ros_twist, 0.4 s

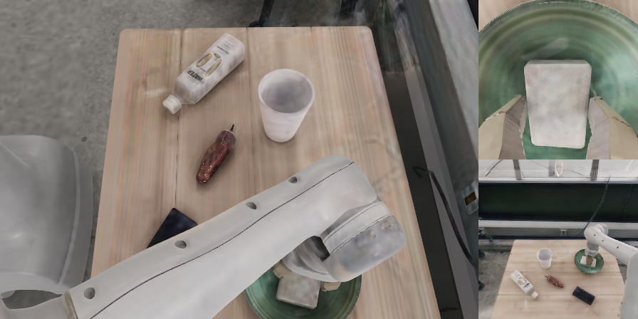R 621 -247 46, -1 -1 -100, -94 33 1, 83. Camera 505 -377 731, 4 45 -89, 100 -7 0

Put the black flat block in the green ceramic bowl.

twist: {linear: {x: -0.179, y: 0.056, z: 0.127}, angular: {x: 0.01, y: -0.01, z: -0.22}}
gripper: {position: 0.084}
